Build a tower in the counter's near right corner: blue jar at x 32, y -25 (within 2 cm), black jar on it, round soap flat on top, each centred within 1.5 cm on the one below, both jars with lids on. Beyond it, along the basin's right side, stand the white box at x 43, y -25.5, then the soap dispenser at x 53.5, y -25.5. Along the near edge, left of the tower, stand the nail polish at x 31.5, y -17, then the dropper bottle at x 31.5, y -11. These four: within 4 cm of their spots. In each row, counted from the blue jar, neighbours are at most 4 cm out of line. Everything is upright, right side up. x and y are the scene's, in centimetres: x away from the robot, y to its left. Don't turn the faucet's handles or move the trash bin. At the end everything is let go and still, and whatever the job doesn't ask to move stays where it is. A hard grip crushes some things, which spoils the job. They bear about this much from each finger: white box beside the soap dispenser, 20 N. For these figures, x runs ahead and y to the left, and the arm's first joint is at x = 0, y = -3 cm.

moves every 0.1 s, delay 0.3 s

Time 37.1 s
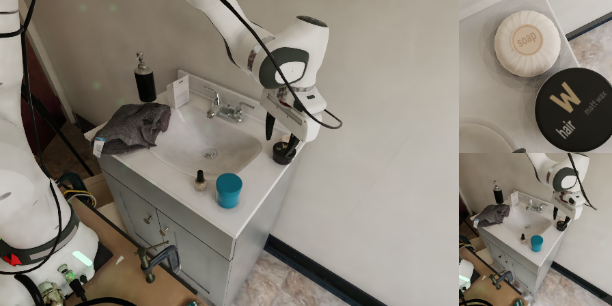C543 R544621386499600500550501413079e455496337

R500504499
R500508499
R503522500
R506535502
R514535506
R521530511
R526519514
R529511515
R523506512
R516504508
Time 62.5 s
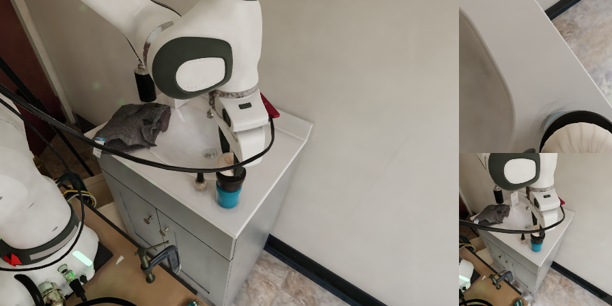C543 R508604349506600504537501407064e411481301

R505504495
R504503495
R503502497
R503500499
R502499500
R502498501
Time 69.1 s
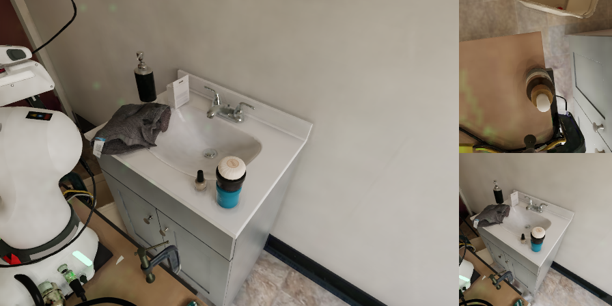C543 R381607366518597486565500576065e415486280

R493514495
R493514496502500502500
R493514497
R493512498502500502500
R495510499502501502500
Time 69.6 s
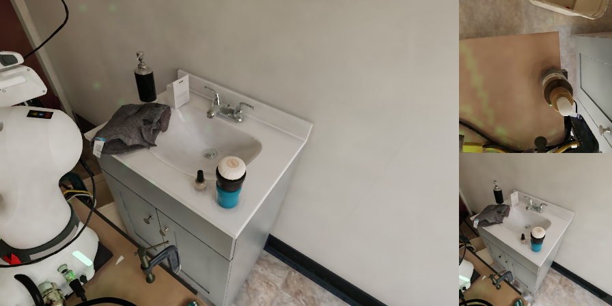C543 R378610363518597485562500578065e416486281

R496508499502502502500
R497507500502502502500
R497506500502502502500
R497505501503502502500
R497505501503502502500
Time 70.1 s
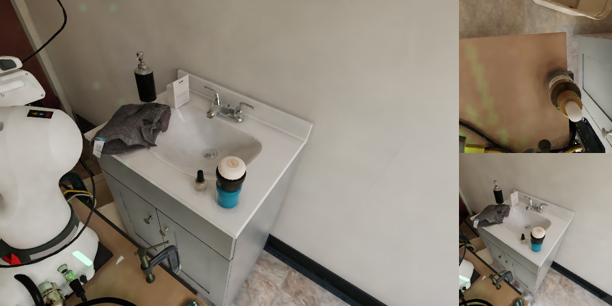C543 R377611362519597485561501579065e415486282

R498504500502502502500
R500503499
hold
hold
hold
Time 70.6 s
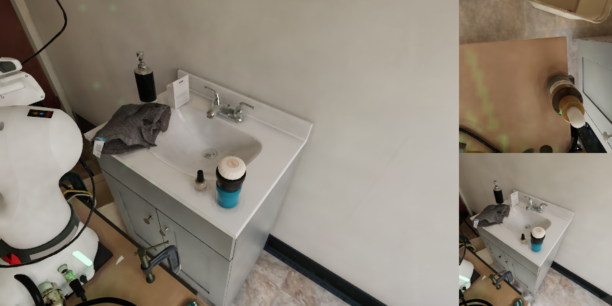C543 R376613362517598486562500579065e415485283

hold
hold
hold
hold
hold
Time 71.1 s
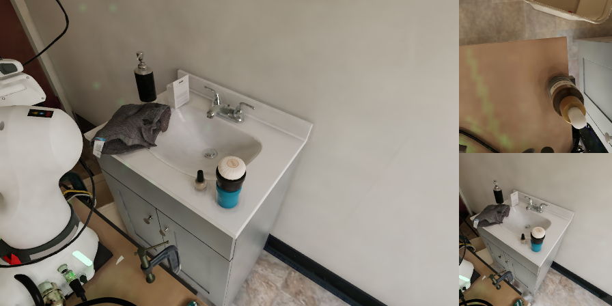C543 R376613362516598486563501578065e416485283

R499500502
R498501504
R493511509
R488521514
R489536512
R493548508
R497551504497500498500
R500549502497499497500
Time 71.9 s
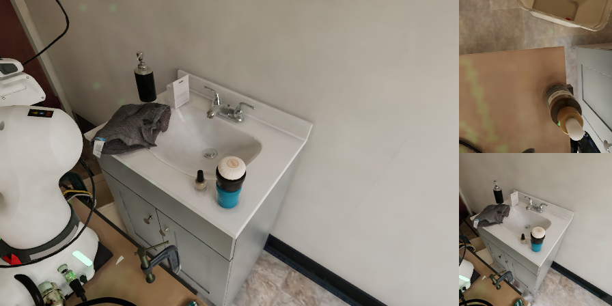C543 R374616365514598489563500578065e414484288

R499541502497499498500
R498535502498499498500
R498530502
R498528502
R498521501
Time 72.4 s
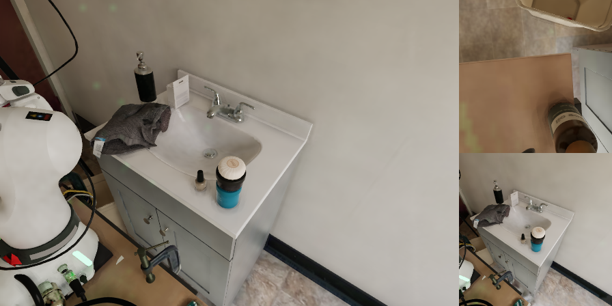C543 R374629366515598488563500578065e408481303

R497515501
R497509501
R497505502
R497504503
R497503503
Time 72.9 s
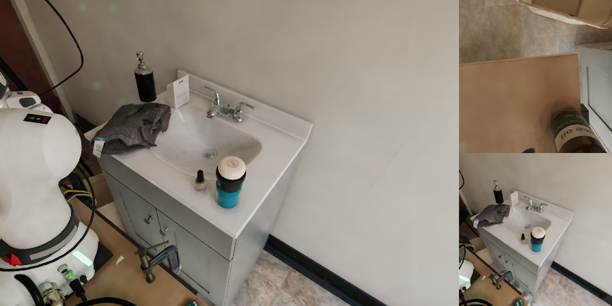C543 R374636365515598487563500577065e406481314

R497503503499499500460
R497503502499500500460
R498502501499500500460
R500500500
R500500500
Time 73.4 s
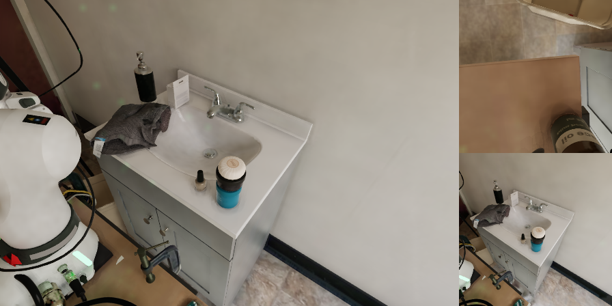C543 R373637366516598487562500578035e406481315

hold
R500500499500500500514
hold
R501500499500500500496
R501500499500500500487
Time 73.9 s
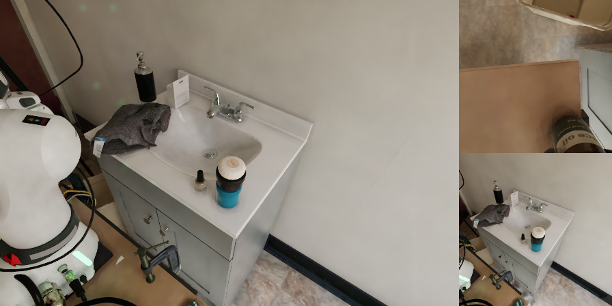C543 R373637367516598487562500578036e405481316

R501500499500500500494
hold
hold
R502492501
R503484502
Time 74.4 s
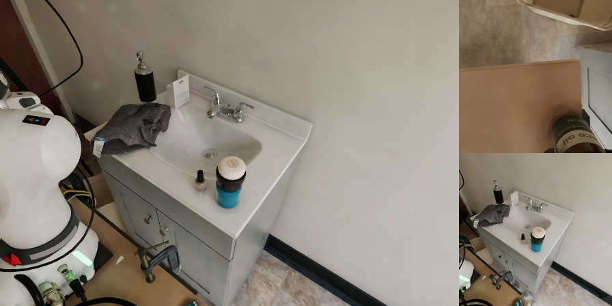C543 R373637367516598487563500578035e406481314

R504470504
R505456506
R505448506
R504446505
R502457501
R501469498
R499480495
R498487494
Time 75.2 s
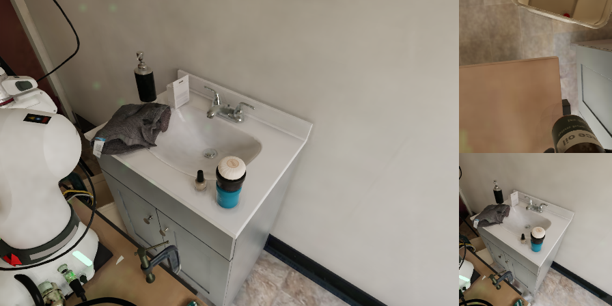C543 R375624370517598487563499577035e408481303

R498491493498499502500
R498492493498499502500
R498492493498499502500
R498492494498499503500
R498493496
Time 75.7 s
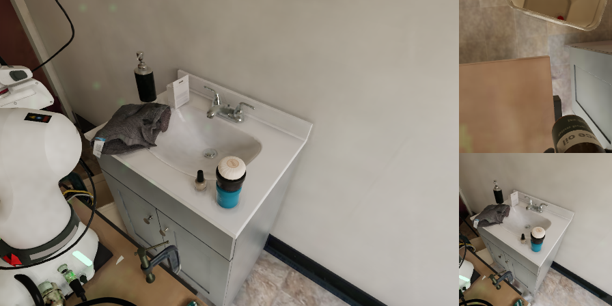C543 R375621370518598489563497578035e409482297

R499495497
R500497498
hold
R502502499
R502502499
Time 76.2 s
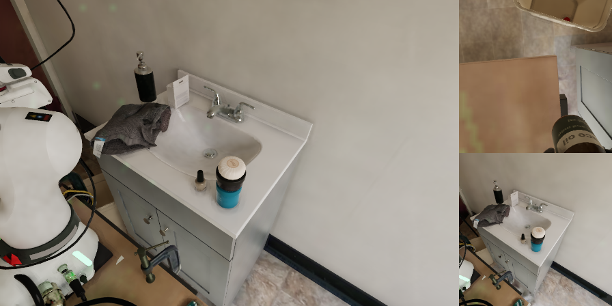C543 R374619369516598487562500578035e411482295

R501502500
hold
hold
R499501501
R499501501
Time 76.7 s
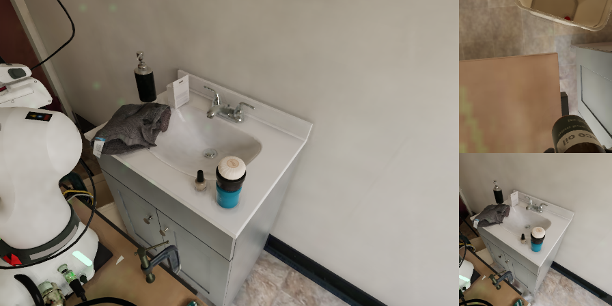C543 R375619369516598487562500578035e411482294

R499501501
R499501501
R499501501
R499501501
R499501501
R499501501
R499501501
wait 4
R500501500500500499465
R500501500500500499465
R500501500500500499466
hold
hold
R500486501
R501471502501501500490
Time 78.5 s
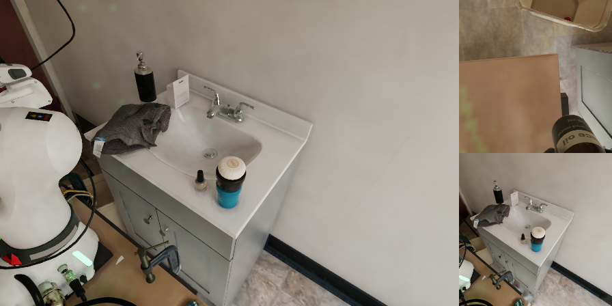C543 R375619368516598487562500578035e411483293

R503457503500503499490
R507445503500504500490
R512441504501505500490
R516441504501506500490
R525448507500506500490
R533455510500506500490
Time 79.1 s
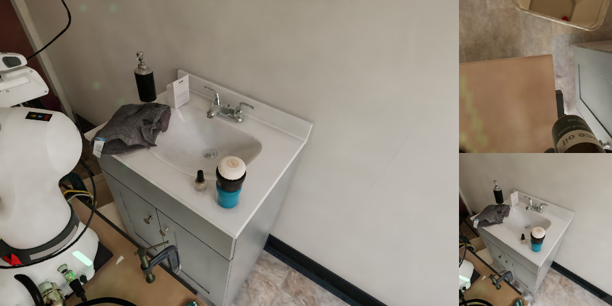C543 R375609370516598487565500576035e412484288

R543470515499506500490
R549483518499506499490
R552493517498506499490
R552499516498505498490
R552502514498505499490
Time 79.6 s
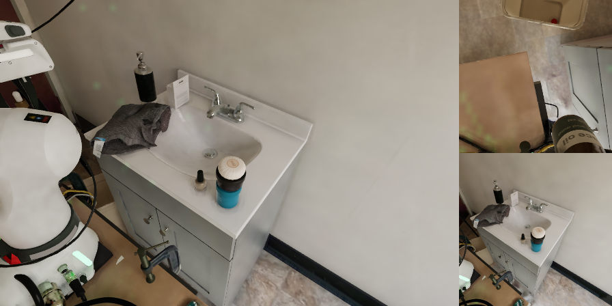C543 R384596376513598487572500569035e414487280

R551505513498505499490
R552507511499505499490
R552508510499505499490
R552508508499505499490
R553507506499505500490
